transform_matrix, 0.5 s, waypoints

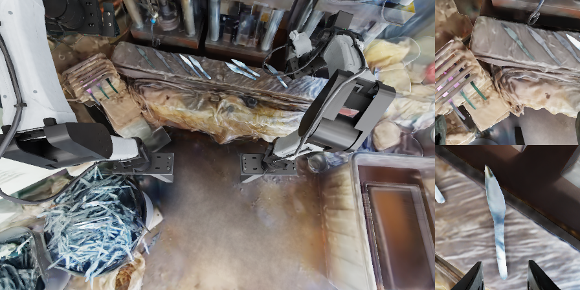R 322 -299 640, 41 15 -90, 43 -90 5, 34. L 273 278 831, 50 2 -87, 1 -100 -1, 98. Camera -136 -4 1216, 29 -5 -96, 0 -100 5
right matrix: 0.805 0.427 0.412 0.322 0.404 -0.903 0.145 -0.299 0.434 0.050 -0.900 0.640; gripper: 0.034
left matrix: 0.865 0.012 0.501 0.273 0.003 -1.000 0.019 0.278 0.501 -0.015 -0.865 0.831; gripper: 0.098

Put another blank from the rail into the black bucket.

right matrix: 0.799 0.453 0.396 0.339 0.420 -0.891 0.174 -0.285 0.432 0.028 -0.902 0.579
left matrix: 0.865 0.012 0.501 0.273 0.004 -1.000 0.019 0.278 0.501 -0.014 -0.865 0.831
